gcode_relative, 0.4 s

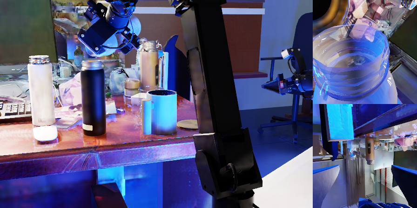R 238 -305 99, 97 -1 -24, 1 100 3, 88. L 519 108 240, 77 -29 -57, 64 39 66, 72. Camera -253 729 296, 67 -71 -23, -73 -69 0

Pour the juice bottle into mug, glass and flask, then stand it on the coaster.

T2 G91 G1 X-7.5 Y-2.2 Z-7.9 A18.2 B-3.4 C-6.4 S30.6
